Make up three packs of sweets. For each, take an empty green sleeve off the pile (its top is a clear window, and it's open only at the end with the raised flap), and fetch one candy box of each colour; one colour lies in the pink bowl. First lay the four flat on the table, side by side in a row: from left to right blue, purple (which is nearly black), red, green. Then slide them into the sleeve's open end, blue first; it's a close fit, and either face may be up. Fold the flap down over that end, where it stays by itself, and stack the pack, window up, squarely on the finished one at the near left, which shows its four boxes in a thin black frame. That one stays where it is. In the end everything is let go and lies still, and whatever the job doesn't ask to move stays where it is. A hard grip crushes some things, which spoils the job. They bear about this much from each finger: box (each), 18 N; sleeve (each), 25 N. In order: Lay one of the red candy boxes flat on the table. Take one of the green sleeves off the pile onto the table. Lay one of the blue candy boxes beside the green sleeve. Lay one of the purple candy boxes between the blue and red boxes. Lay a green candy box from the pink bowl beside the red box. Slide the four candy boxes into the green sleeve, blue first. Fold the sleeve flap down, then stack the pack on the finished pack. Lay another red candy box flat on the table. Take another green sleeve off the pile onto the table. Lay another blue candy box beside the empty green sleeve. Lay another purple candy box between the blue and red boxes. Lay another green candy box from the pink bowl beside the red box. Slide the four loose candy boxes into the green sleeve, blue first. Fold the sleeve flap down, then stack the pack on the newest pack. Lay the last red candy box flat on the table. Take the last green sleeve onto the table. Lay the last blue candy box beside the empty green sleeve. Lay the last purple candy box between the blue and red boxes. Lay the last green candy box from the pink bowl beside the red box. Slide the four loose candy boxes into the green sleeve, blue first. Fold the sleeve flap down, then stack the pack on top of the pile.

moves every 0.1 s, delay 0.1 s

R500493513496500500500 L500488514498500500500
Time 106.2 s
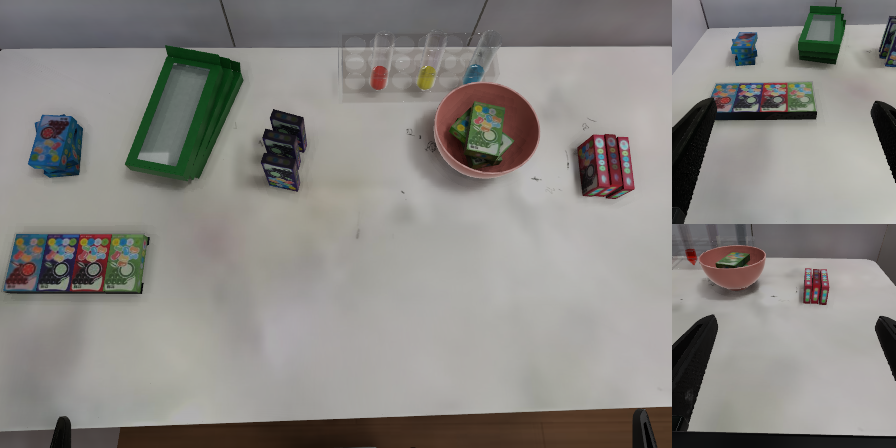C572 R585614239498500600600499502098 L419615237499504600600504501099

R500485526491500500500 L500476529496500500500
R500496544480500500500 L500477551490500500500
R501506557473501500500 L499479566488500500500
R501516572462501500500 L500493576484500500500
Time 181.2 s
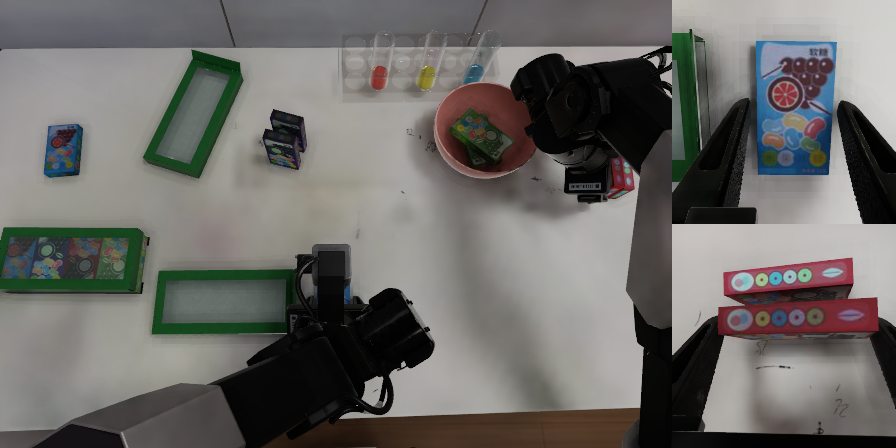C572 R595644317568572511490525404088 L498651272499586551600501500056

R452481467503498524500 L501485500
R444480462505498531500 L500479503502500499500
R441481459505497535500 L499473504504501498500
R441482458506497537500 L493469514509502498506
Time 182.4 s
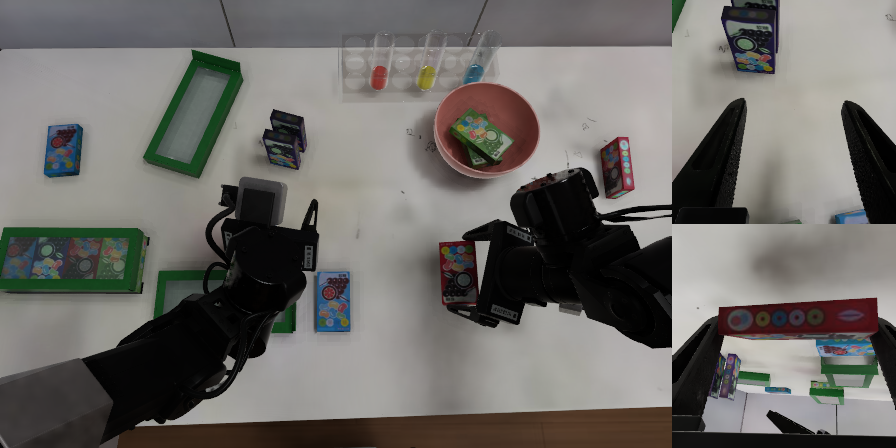C572 R537641278459589519472508404088 L483629302518544588598498481061

R483512485501498507500 L481513531510501500500
R489512490500498504500 L489513525507501500500
R495512493 L493515520504501500500
R498507497 L497513513
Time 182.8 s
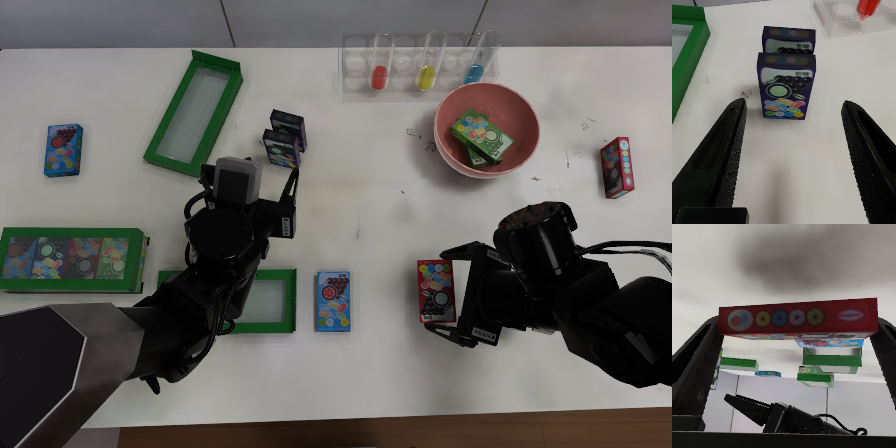C572 R531645273451585520473508404088 L477633314521532593598500478061

R499504497 L499510510
R499502499 L501503506
R499501499 L500499503
L500498501
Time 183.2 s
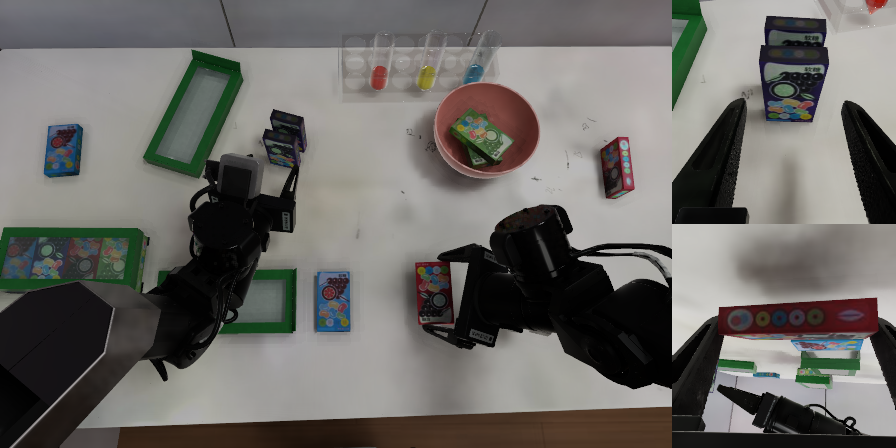C572 R531646273451585520474507404088 L477637316521532592598500478061

L500498501
L500498501
L500498501
L500498501
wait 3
R497506498500500499500 L501506506
R494511496500499498500 L502512511501501500500
R495514495500499497500 L503519515
R497514497499499497500 L503522516499501500500
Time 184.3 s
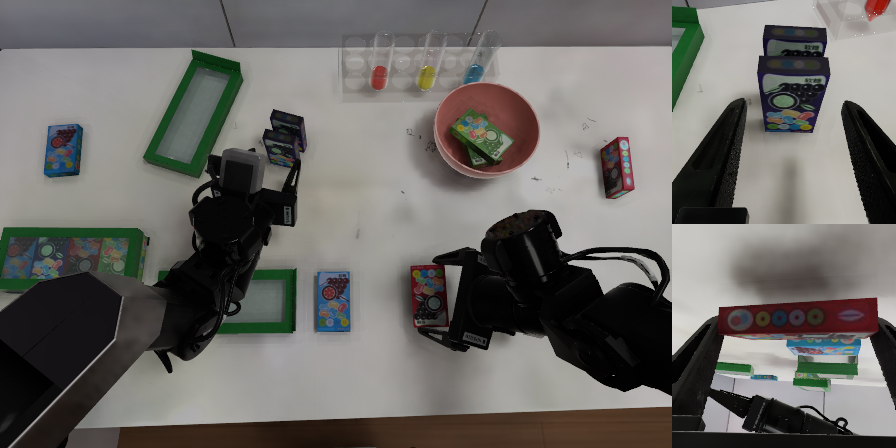C572 R530648272452585520474508404088 L478638320522530593597500477061

R498511498 L503518515
R499509500 L502515513
R501505500 L502511509500500500495
R501503500 L502509506500500500495
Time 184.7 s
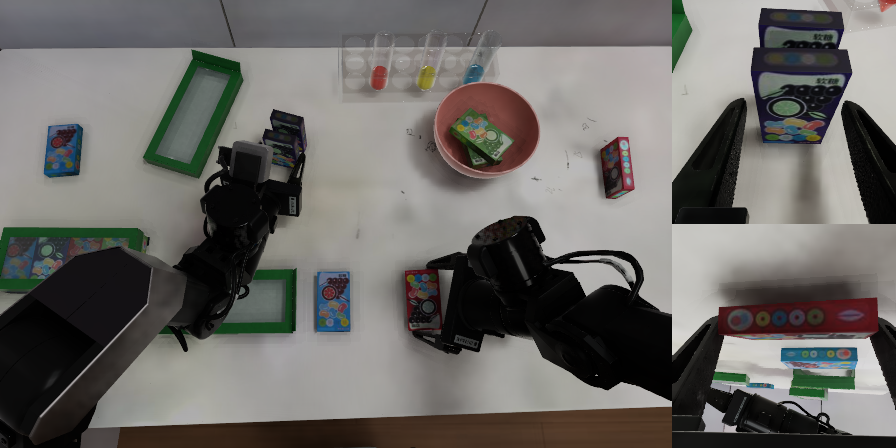C572 R529652271453586518475507403088 L479644325523530593597500476060

L501506503500500500491
L500503501500500501491
L500502500499500501491
L500501500499500500491
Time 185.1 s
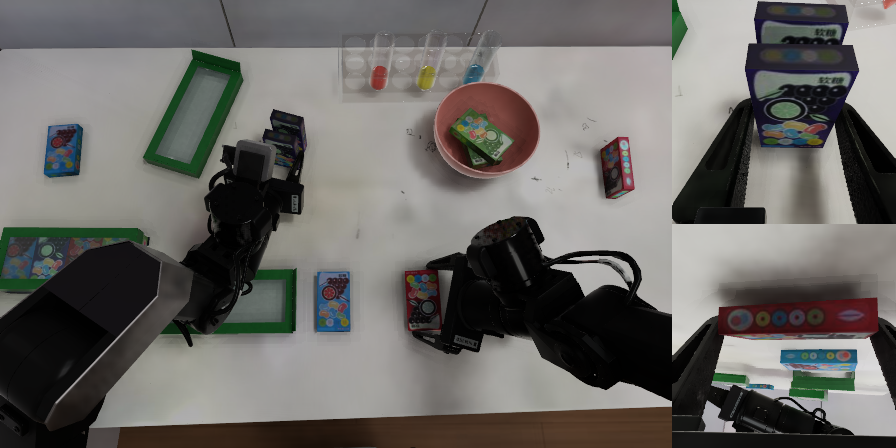C572 R529652271453586518475507403088 L479645326523530593597500476050

L500501500500500500492
hold
hold
hold
